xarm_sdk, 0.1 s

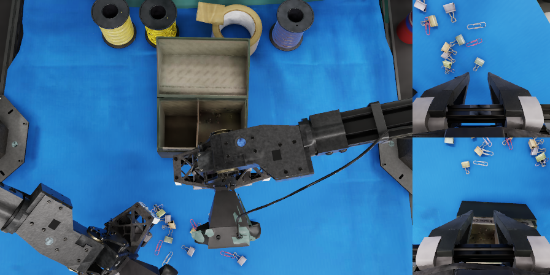R -74 -27 131, 0 -2 -100, -6 100 -2, 26. L -196 130 63, -1 -15 -99, -76 64 -9, 26. Camera -159 11 781, 23 -2 -97, 1 -100 2
right.set_servo_cartesian([-73.6, -27.1, 130.6, -178.7, 0.0, -176.7])
right.set_gripper_position(371)
left.set_servo_cartesian([-196.3, 130.0, 62.7, -174.7, -7.1, -130.5])
left.set_gripper_position(370)

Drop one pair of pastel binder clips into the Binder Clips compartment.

right.set_servo_cartesian([-91.0, -42.1, 118.5, -179.2, 0.0, -176.1])
right.set_gripper_position(382)
left.set_servo_cartesian([-194.6, 127.4, 56.9, -175.3, -5.2, -132.8])
left.set_gripper_position(359)
